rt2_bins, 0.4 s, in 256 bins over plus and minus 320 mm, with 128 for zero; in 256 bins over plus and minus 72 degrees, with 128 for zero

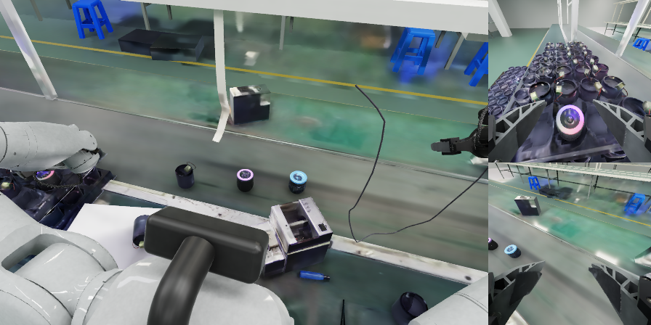R 642 -419 284, 66 39 -64, 51 -86 0, 78. L 324 683 191, 11 86 -50, 99 -12 0, 78. Camera -87 -88 774, 70 22 -68, 31 -95 0

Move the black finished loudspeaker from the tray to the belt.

0 128 128 128 128 128 128 0 129 128 122 128 128 128 18
